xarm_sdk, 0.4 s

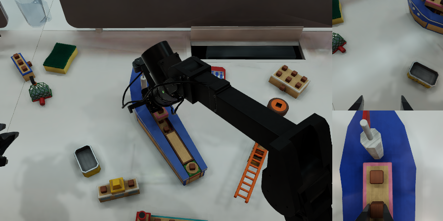R 466 32 90, 43 26 -86, 50 -87 -1, 13. L 305 322 188, 67 -37 -64, -48 -88 0, 35. Camera -3 -8 719, 57 2 -82, 3 -100 0
right.set_servo_cartesian([466.5, 31.8, 89.9, -179.4, -30.3, 29.5])
right.set_gripper_position(126)
left.set_servo_cartesian([305.2, 321.9, 188.1, -179.6, -50.2, -29.1])
left.set_gripper_position(336)

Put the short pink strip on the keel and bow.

right.set_servo_cartesian([463.6, 30.8, 78.6, -179.3, -29.2, 29.8])
right.set_gripper_position(0)
left.set_gripper_position(347)
